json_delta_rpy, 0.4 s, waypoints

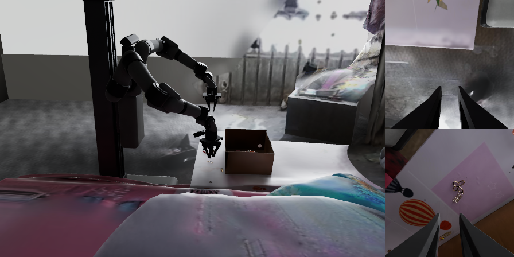R 402 -94 49, 1 0 -100, 67 75 1, 24. L 382 280 171, 0 0 -100, -100 -2 0, 21. Camera 485 -1816 819, -10 93 -34, 99 10 0

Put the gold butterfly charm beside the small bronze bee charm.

{"right": {"position": {"x": -7.8, "y": 29.8, "z": -19.9}, "rotation": {"roll": 0.1, "pitch": 0.6, "yaw": -3.4}, "grip": 0.29}, "left": {"position": {"x": 0.1, "y": -0.1, "z": 0.1}}}
